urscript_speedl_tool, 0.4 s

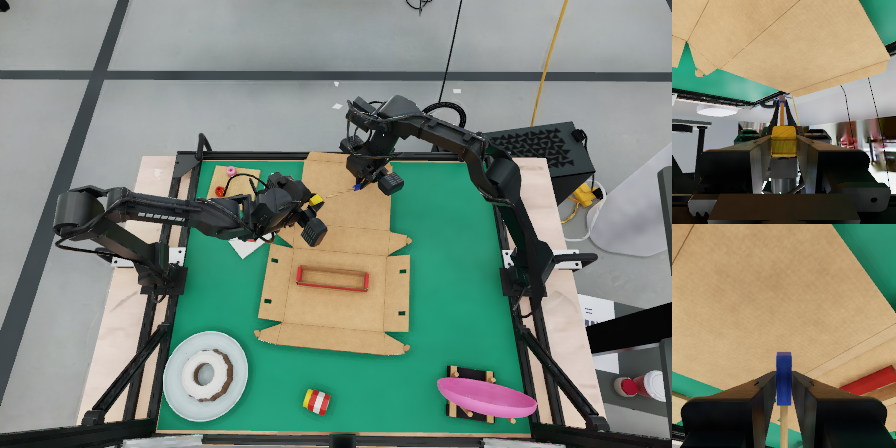R 59 900 511, -32 91 -27, 63 -1 -78, 11. L -51 828 424, 67 49 55, -63 -1 78, 22. Camera 1012, -1 91 40, 100 1 0

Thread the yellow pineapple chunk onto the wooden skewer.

speedl(in_tool([0.000, 0.000, 0.000, 0.00, 0.00, 0.00]), a=5) # right
rq_move(255) # right
speedl(in_tool([0.003, 0.004, -0.012, 0.00, 0.00, 0.00]), a=5) # left
rq_move(196) # left
